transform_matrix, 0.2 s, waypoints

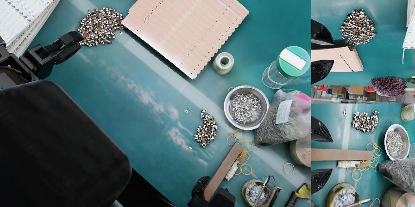R 204 -249 52, 61 6 -79, 10 -100 0, 51. L 258 297 145, 86 -7 -50, 50 -4 87, 30. Camera 133 -92 1158, 13 11 -99, 65 -76 0
right matrix: 0.786 0.099 0.610 0.204 0.076 -0.995 0.063 -0.249 0.613 -0.003 -0.790 0.052; gripper: 0.051
left matrix: 0.084 0.496 0.864 0.258 0.996 -0.044 -0.072 0.297 0.002 0.867 -0.498 0.145; gripper: 0.030

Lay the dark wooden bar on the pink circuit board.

right matrix: 0.788 0.095 0.609 0.208 0.070 -0.995 0.064 -0.247 0.612 -0.008 -0.791 0.025; gripper: 0.050
left matrix: 0.085 0.496 0.864 0.258 0.996 -0.044 -0.073 0.297 0.002 0.867 -0.498 0.144
